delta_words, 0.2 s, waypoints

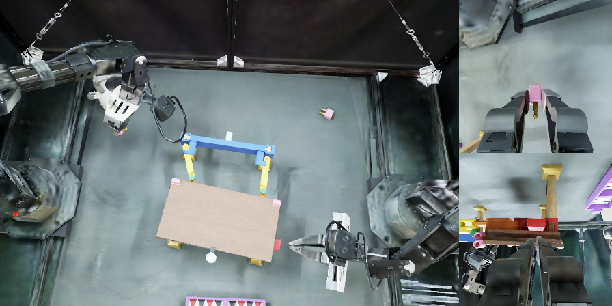R 152 787 75, -85 50 17, -20 0 -98, 0. L -267 810 360, -33 86 -39, 17 46 87, 13. Camera 924, 1 94 35, 100 -1 0

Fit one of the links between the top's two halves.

R right 1 tipaway 0 L left 40 down 10 tipaway 9 cw 3 tipleft 17 close 13
